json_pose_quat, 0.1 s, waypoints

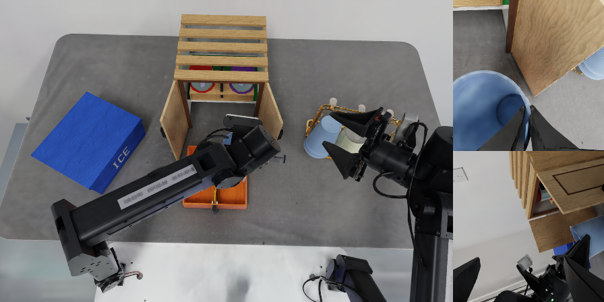R 263 -201 361, 63 73 -27, -33 -7 -94, 75. L 291 -60 215, 58 -26 -77, -20 -96 17, 4. Camera 1 1 855, 40 0 -92, 2 -100 1
{"right": {"position": [0.263, -0.201, 0.361], "rotation": [0.583, -0.715, 0.354, -0.153], "gripper": 0.075}, "left": {"position": [0.291, -0.060, 0.215], "rotation": [0.116, 0.939, -0.070, 0.315], "gripper": 0.004}}

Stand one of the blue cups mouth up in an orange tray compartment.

{"right": {"rotation": [0.581, -0.715, 0.357, -0.152]}, "left": {"position": [0.301, -0.051, 0.191], "rotation": [0.042, 0.946, -0.106, 0.303], "gripper": 0.000}}
